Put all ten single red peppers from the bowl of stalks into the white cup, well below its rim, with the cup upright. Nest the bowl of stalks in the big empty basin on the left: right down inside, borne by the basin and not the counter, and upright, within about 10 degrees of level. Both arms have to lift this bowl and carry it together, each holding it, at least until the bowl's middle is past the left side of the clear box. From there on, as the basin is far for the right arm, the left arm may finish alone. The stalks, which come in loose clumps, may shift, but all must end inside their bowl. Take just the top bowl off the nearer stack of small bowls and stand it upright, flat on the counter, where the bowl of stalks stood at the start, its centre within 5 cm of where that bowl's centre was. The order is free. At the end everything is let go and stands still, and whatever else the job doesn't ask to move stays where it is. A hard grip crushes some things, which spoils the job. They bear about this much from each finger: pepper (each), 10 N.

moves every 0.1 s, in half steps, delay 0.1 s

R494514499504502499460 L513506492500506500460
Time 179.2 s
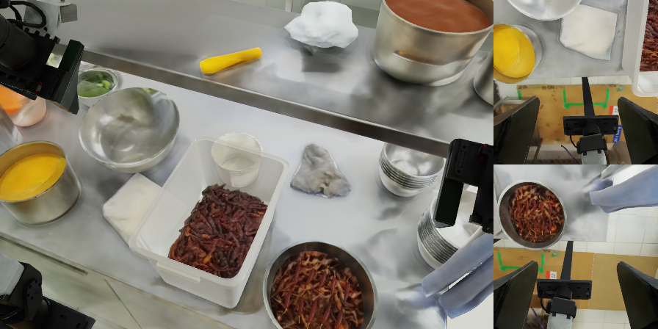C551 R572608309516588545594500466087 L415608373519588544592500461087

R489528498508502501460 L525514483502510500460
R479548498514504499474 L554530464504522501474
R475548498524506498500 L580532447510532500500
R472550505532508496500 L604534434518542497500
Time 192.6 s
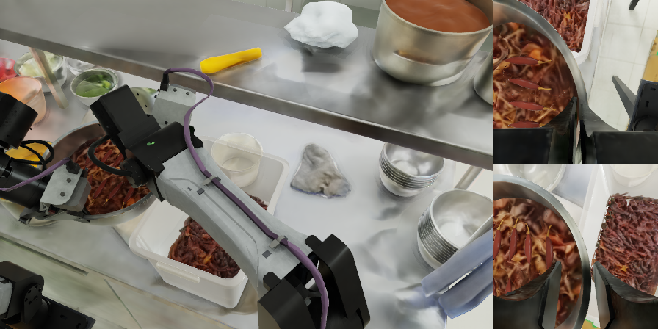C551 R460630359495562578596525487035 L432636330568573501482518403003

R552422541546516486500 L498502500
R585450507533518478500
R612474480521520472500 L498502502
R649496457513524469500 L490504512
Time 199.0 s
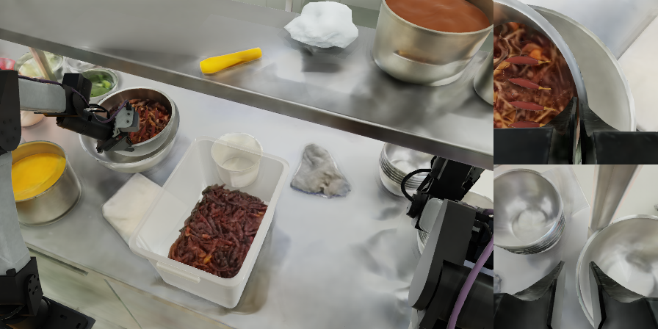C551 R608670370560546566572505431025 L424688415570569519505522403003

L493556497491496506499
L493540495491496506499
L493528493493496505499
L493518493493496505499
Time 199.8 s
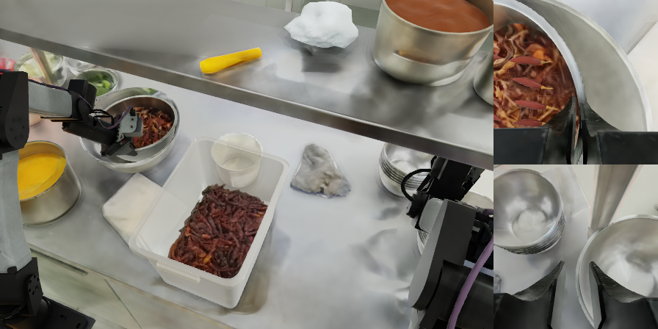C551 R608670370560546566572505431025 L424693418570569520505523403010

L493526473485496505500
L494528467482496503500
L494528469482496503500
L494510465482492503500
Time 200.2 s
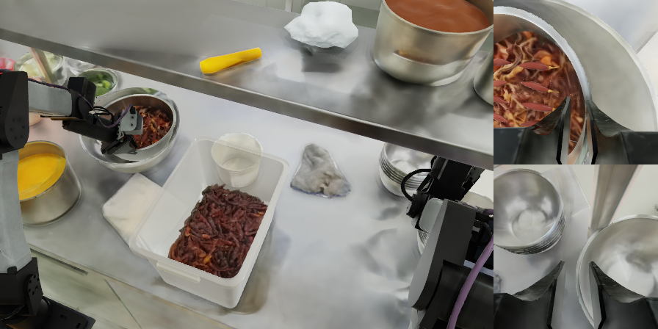C551 R608670370560546566572505431025 L424693419570568522505525403016

L496492464480490504500
L497464460480486502500
L499434462482484499500
L501414473486474499500
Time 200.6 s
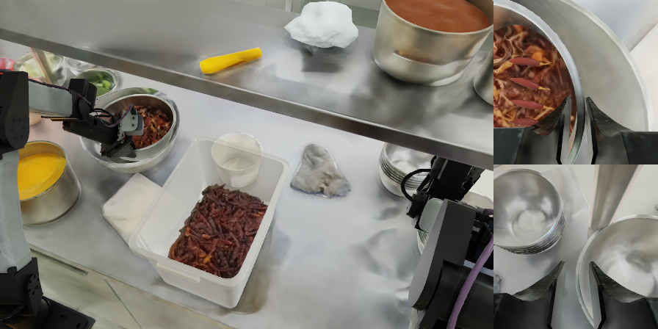C551 R608670370560546566572505431025 L423693416568571520510518402016

L504408487487468498500
L509434515487446494506
L511464539484426493506
L514484569486404490500
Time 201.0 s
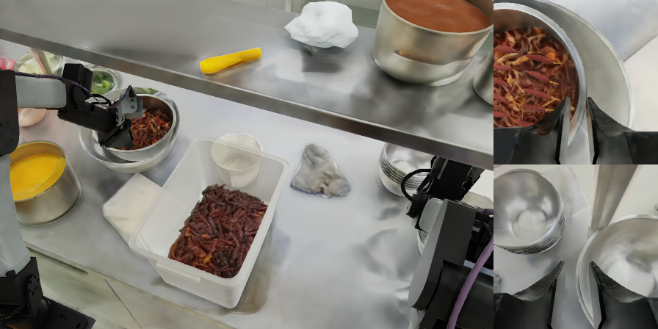C551 R608670370560546566572505431025 L424683417565571527525514404019

L513484595492390489500
L511488614497378486500
L506500621501372484500
L500514626505368483500
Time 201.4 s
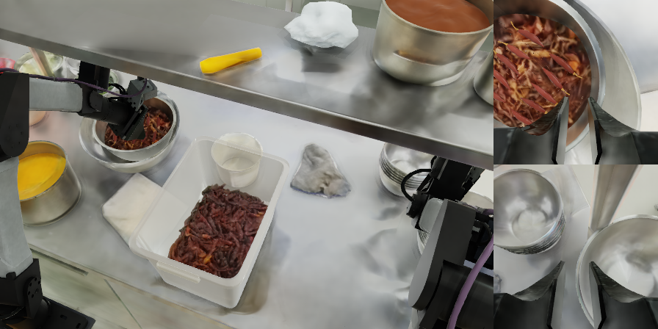C551 R608670370560546566572505431025 L429684427548573549567506426021

L497518629509364484500
L494512623514370485500
L491506618518374487500
L484500592518396489500
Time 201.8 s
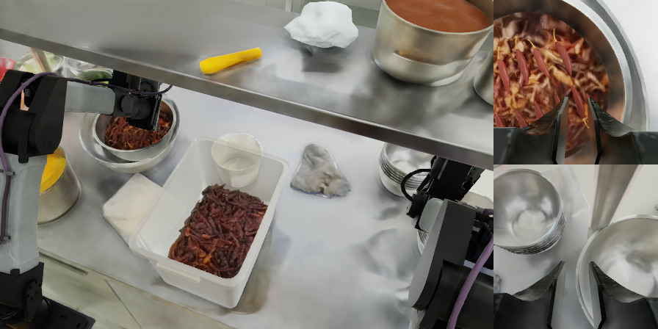C551 R608670370560546566572505431025 L433691444512572568598502481021

L477500565515414491500
L471500532508442497500
L470498516504462499500
L475498507502478502500
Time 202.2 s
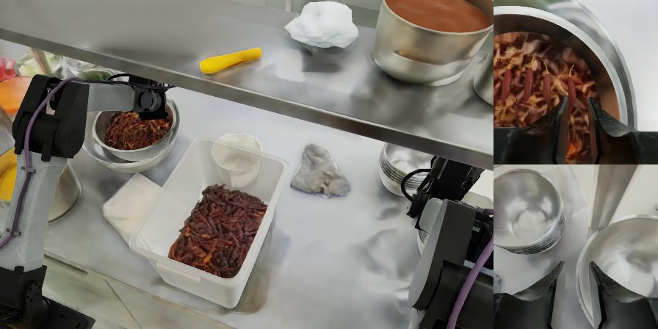C551 R608670370560546566572505431025 L433692451494569572600498509021

L481496508502486502500
L485494509505488503500
L485494509505490503500
L487494508505492503500
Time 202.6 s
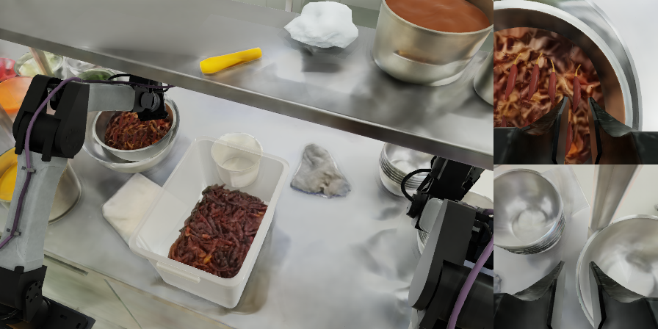C551 R608670370560546566572505431025 L431692451490569572599498515021

L493496507
L495498507
L499498504
hold
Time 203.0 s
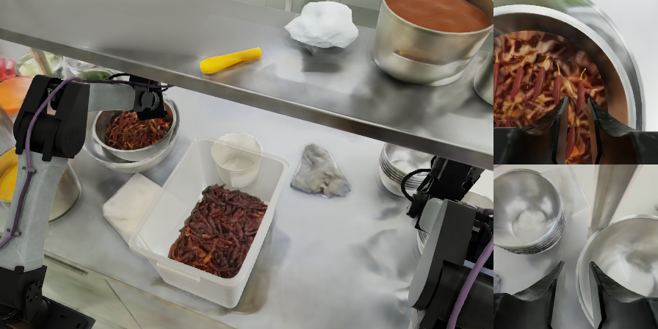C551 R608670370560546566572505431025 L430692452487568572598499518021

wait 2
R498520498496500503500
R495540497493500505500
R495552495489498506500
R493566493487498508500
R493558495489498506500
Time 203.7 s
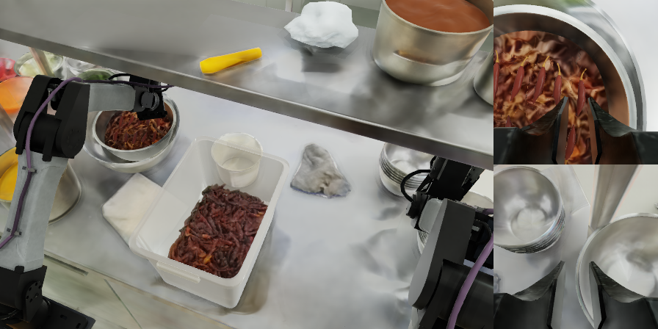C551 R608672370560547565572504431025 L430692452487568572598500518021

R495542495491500506500
R495528497494500503500
R497524496494500503500
R497524496494500503500
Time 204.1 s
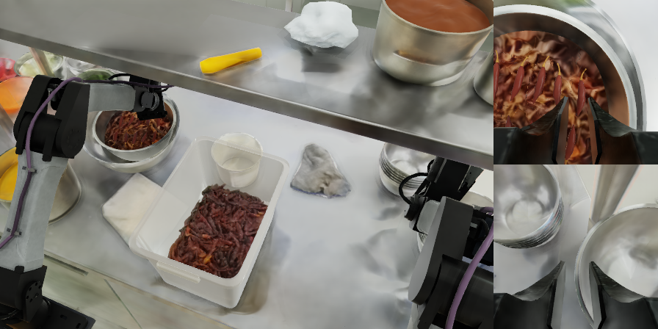C551 R608676370559549564572504431025 L430692452487568572598500518021

R497524496494500503500
R497522496494500503474
R498518498496500503474
R500510498498500502488
R498508498498500502493
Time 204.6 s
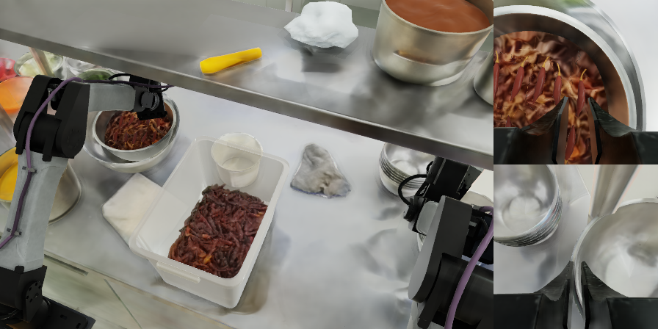C551 R608677370559550564572503431007 L430692452487568573598499518021

R498508498498500502493
R498508500498500502493
R498496498496500499493
R498486498493500497493
R498470498487500484493
R498456498482500471493
R494440499477498453493
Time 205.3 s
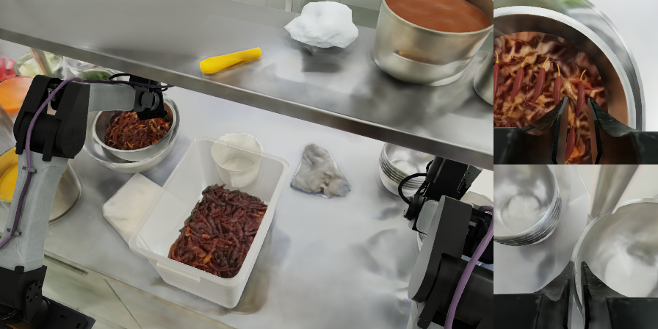C551 R608677369560551562572500431007 L430692452487567573598499518021

R494422501475496441493
R489406504478494435494
R485390509484492432495
R481380509494490432500
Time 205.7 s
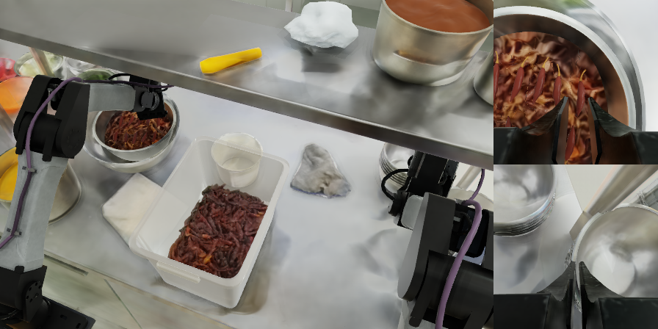C551 R605676368567548556572473437004 L430692452487567573598499518021

R483370509500490433500
R490368510508492444500
R494364511513496451497
R502368512520500464497
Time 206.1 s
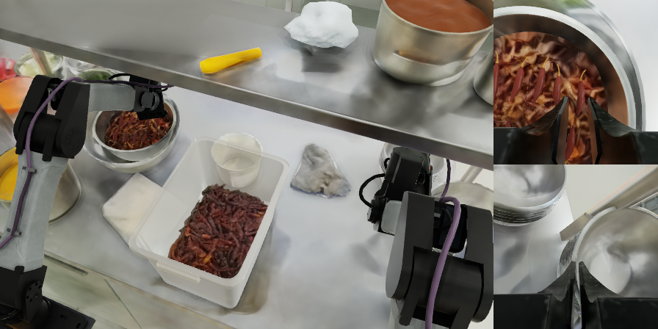C551 R600674368571539558569450448003 L430692452487567573598499518021

R508372511523502471497
R510378510526504477497
R510380512527504479497
R510382512527504481497
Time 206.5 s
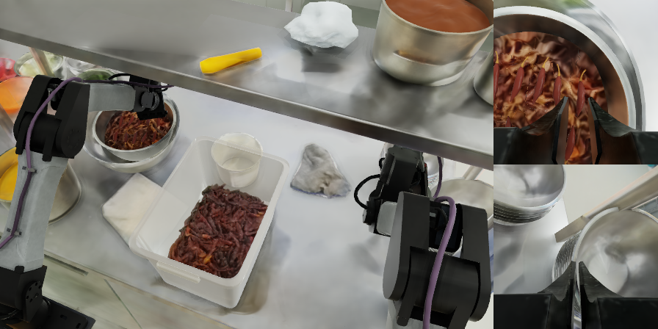C551 R600673368573537558567445451003 L430692452487567573598499518021

R510384512527504481497
R508392513527502483497
R506414511524502487497
R502444510517500493497
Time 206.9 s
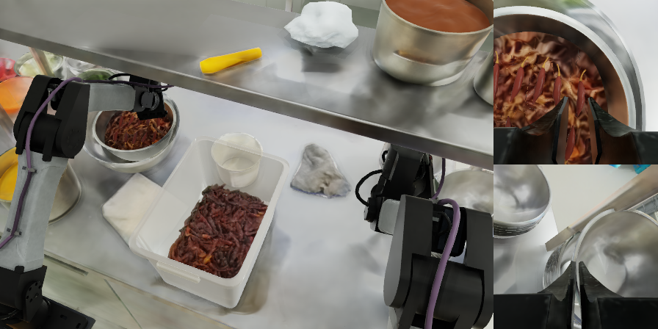C551 R601663369576528559563444446003 L430692452487567573598499518021

R497476509510498498497
R495498507
R495506507
R495508505
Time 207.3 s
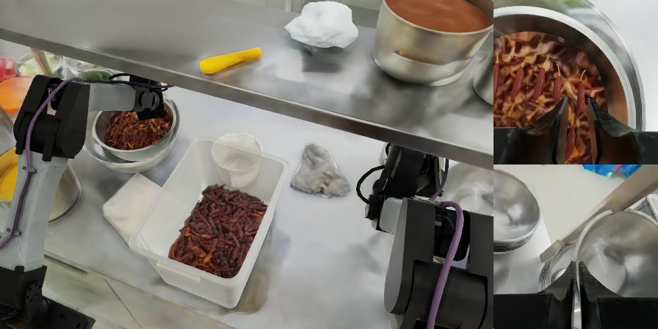C551 R602657369578522559560445442003 L430692452487567573598499518021

R495508505
R495508505
R495508505
R495508505
R495508505
R495508505
R497508505
R497508505
R497508505
R497508505
R496506503
R496506503
R477506506498500500497
R459506509498504500497
R426506519
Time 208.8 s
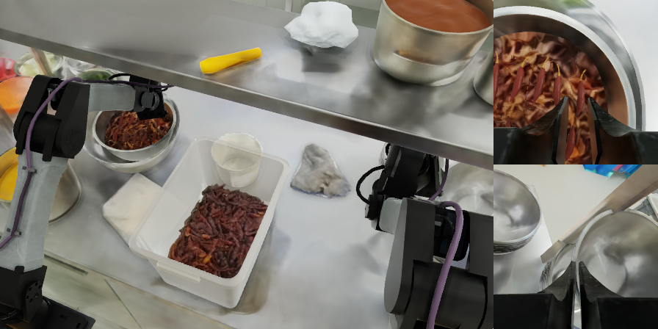C551 R600657370577522559561446441003 L430692452487567573598499518021

R407506525
R396504519496498503497
R400506508496498503497
R405512481493492507497
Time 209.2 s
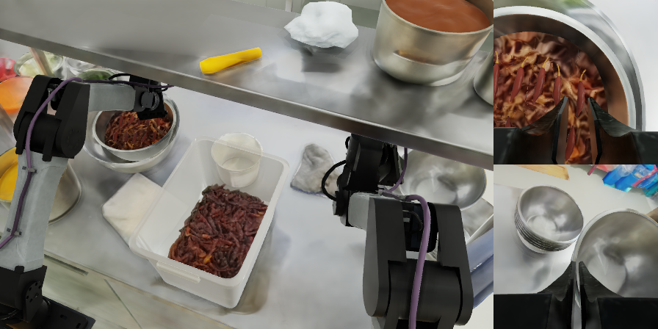C551 R579657379567522571570449450003 L430692452487567573598499518021

R402512463494484509497
R412516418490478512497
R425512390492474514497
R444512368493476516497
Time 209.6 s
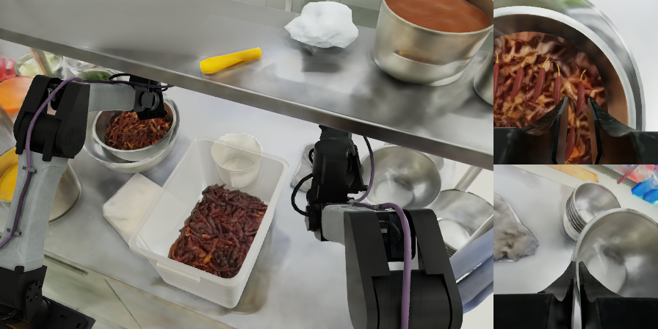C551 R558661375550529581582453466003 L430692452487567573598499518021

R453512364495476515497
R454516368495474515497
R450518369494472513497
R445530374492480512497
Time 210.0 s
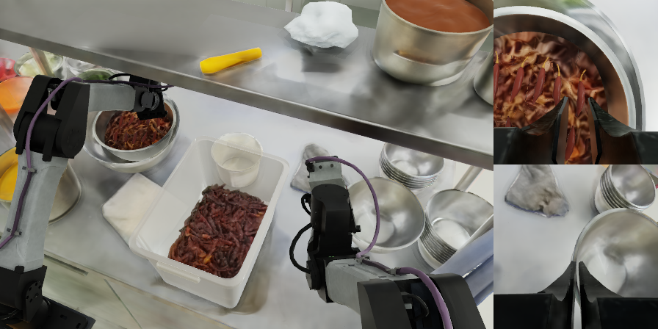C551 R546665353528538588591461488003 L430692452487567573598499518021

R441544377490488510497
R442574384483504509497
R451598387479520508497
R470610402478534504497
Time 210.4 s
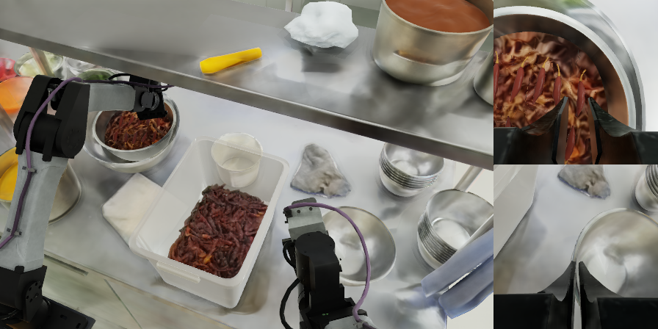C551 R528671335507543590595470507003 L430692452487567573598499518021

R493612414484546499497
R522600441491548496497
R536580463501544496497
R547552487511538496497
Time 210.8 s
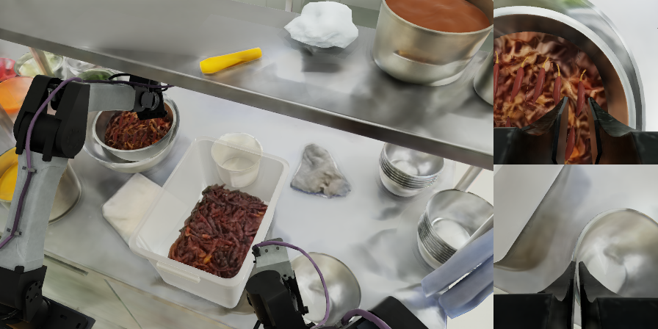C551 R516692320506558581597476510003 L430692452487567573598499518021

R546536498515532495497
R545526492509528494497
R546518486503524491497
R547514481498522490519
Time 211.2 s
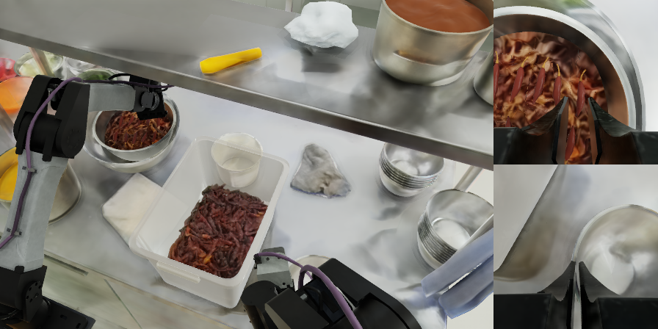C551 R516695323509552585598478503003 L430692452487567573598499518021

R549516479496522489519
R549516479496522487515
R551516479495520485500
R549514481497518484500
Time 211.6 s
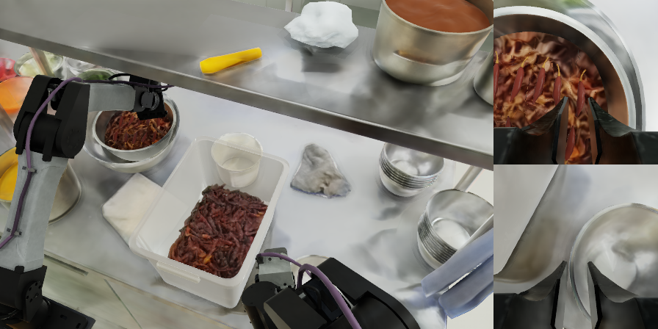C551 R516695322509552585598480502021 L430692452487567573598499518021

R544508486499518484500
R534482496499516494500
R523458502500514502500
R514430501496510513500
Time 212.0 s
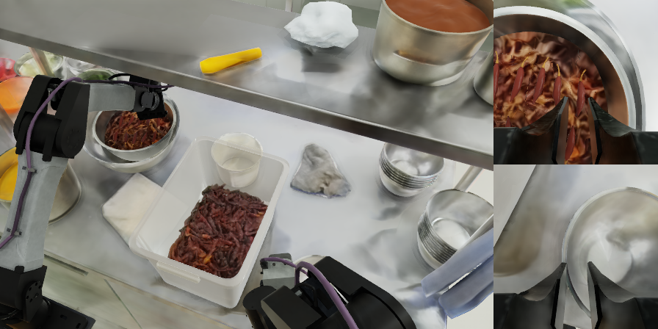C551 R519696320515554583597478498021 L430692452487567573598499518021

R514416499493510519500
R533416478482510522500
R547420459471510521500
R564428440465510519500
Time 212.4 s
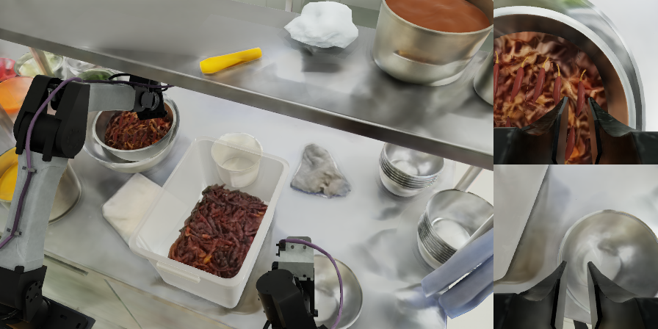C551 R524677321514552584599492488021 L430692452487567573598499518021

R568436425460508517500
R554460425460502513500
R537474432462498513500
R513494449469492508500
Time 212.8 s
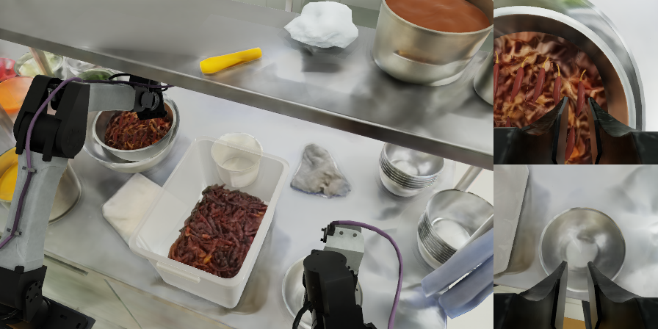C551 R535666314517562577598499479021 L430692452487567573598499518021

R498498466481490506500
R491494481490490502500
R493484495498492502500
R494478501502492502500
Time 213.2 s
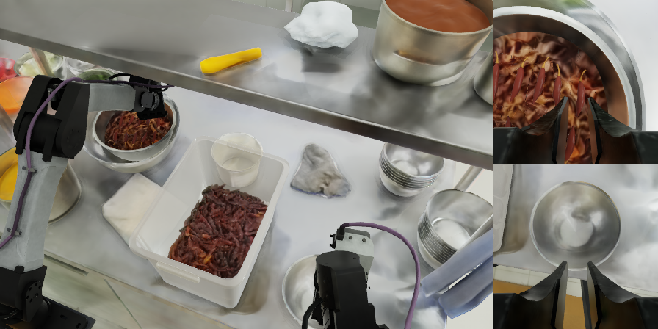C551 R536669310515569570598499480021 L430692452487567573598499518021

R493476505504492501500
R495476507504494501500
R499482508
R501492504
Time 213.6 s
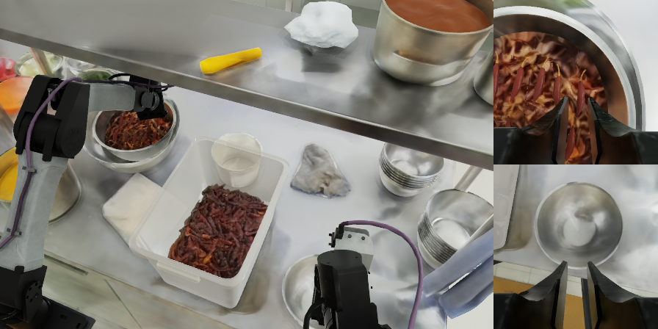C551 R535666310512569571599500483021 L430692452487567573598499518021

hold
hold
hold
hold
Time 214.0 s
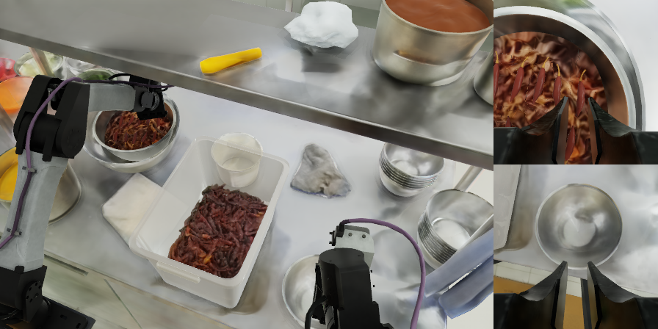C551 R535666310512569571599500484021 L430692452487567573598499518021

L502516498496504501500
L504532497494506501500
L506542497492508501500
L505550495491510504500
L506544497492508503500
L504530499494506503500
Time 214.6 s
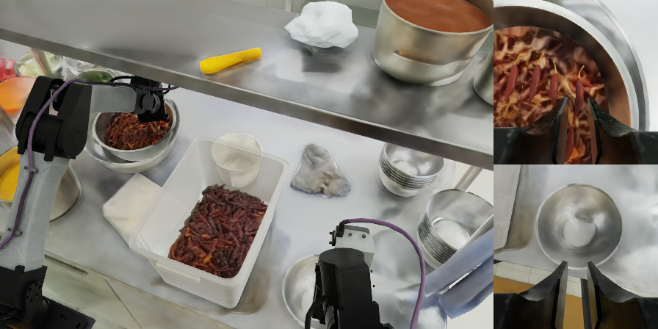C551 R535666310512569571599500484021 L431696451489570571599500515021

L503514504
L503510506
L501510506
L503510506
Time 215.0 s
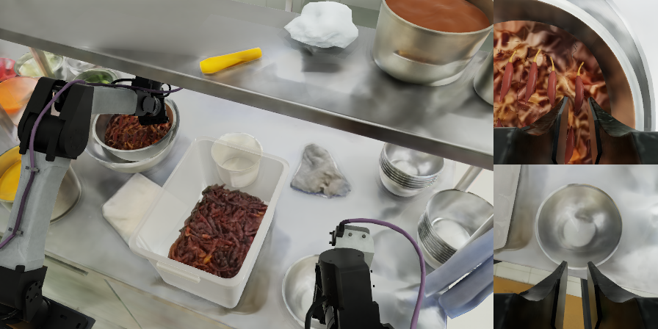C551 R535666310512569571599500484021 L431697451490570570599500514021

L501508504
L500506502
hold
hold
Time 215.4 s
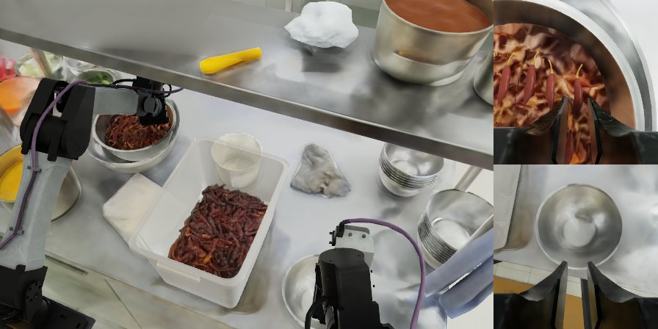C551 R535666310512569571599500484021 L431698452490570570599501513021

hold
L500504498
hold
L500502498
hold
hold
L499502496
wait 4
L500502498500500500487
L500502498500500500487
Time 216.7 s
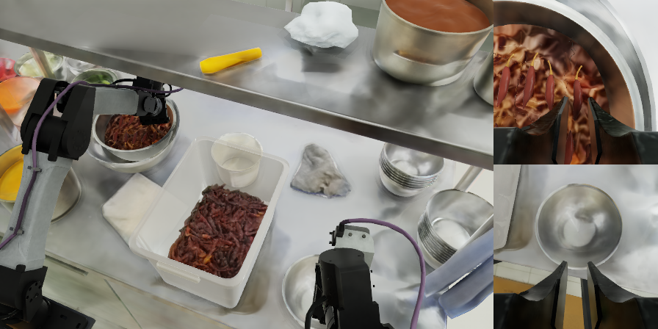C551 R535666310512569571599500484021 L431698452490570570599501513019

L498502498500500500492
hold
hold
hold
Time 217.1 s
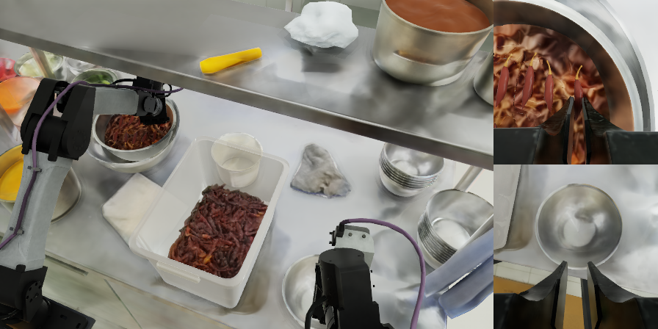C551 R535666310512569571599500484021 L432698452491570570599500513009

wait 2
L506436519520500496500
L511370539539500491500
L512350543547500491500
L513332548553498492500
L511336551556498494500
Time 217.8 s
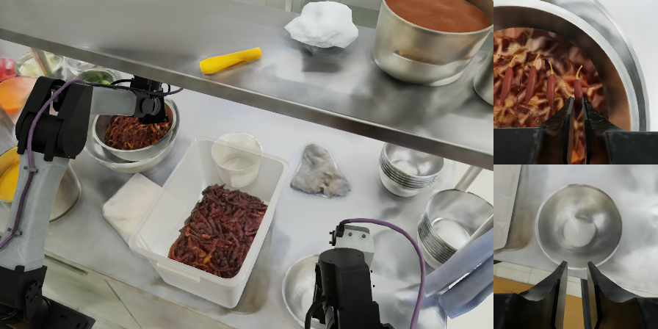C551 R535666310512569572599500484021 L432693452492566575599498512009

L508354541554496496500
L505378530548496497500
L506388523542494498500
L504438513525496502500
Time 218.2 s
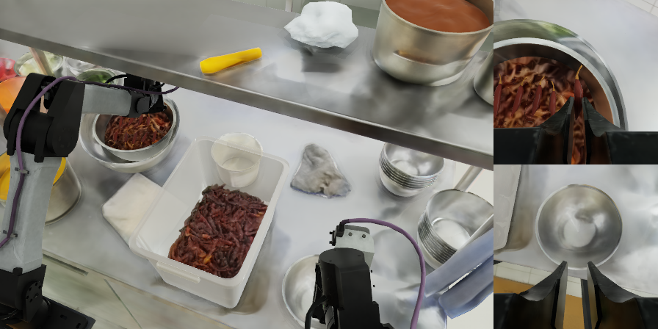C551 R535666310512569572599500484021 L432684455493554584599495511009

L500486502509496504500
L500486502507496503500
L499482504507496503500
L501480506509496503500
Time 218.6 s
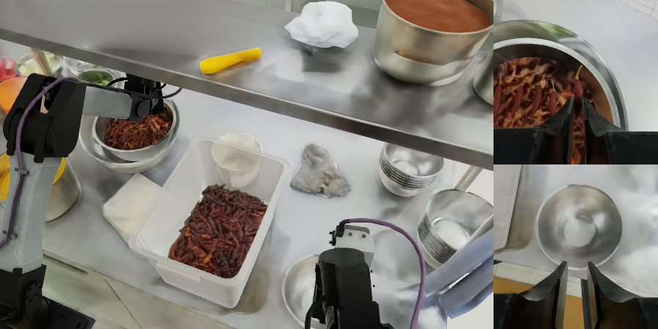C551 R535666310512569572599500484021 L432684455493552585599496511009

L501480506509496503500
L501480506509496503500
L501480506509496503500
L501480506508496501500
L501480506506496501500
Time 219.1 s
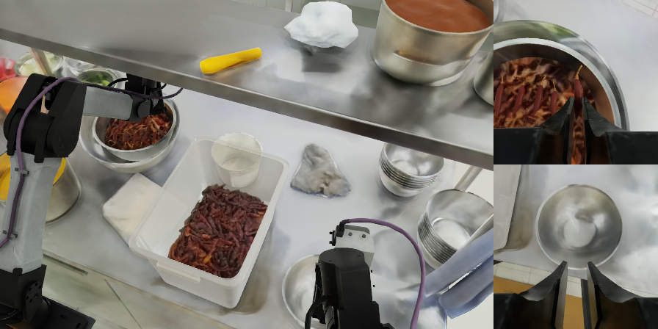C551 R535666310512569572599500484021 L432684455492551585599497512009

L501482506
L499486504
L501486504
L501488504
